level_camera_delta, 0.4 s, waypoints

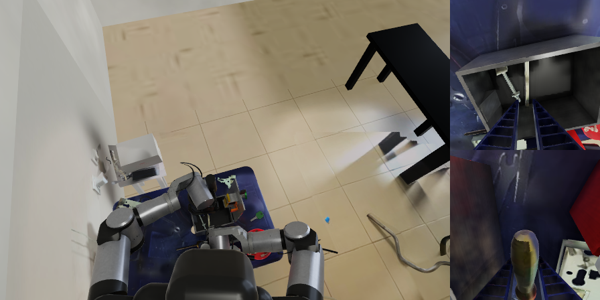R -42 1253 202, -7 97 24, 25 25 -94, 32. L -66 1192 307, 6 100 0, 99 -6 10, 21. Camera 1272, 1 89 46, 100 -1 0

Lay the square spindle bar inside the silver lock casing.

R500500500500500500468 L501508501500500500501
